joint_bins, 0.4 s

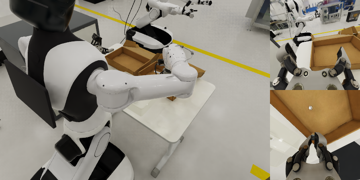R joints -8 -53 -5 -74 -8 -8 68, 522 -204 104, 12 12 -99, 71 -70 0, 8. L joints 100 -65 -91 -103 77 1 0, 529 323 187, 100 -8 5, -7 -98 -17, 126. Camera -307 -582 879, 57 44 -69, 61 -79 0

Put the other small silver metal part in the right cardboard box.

116 109 127 166 128 138 117 0 128 128 128 128 128 128 128 255
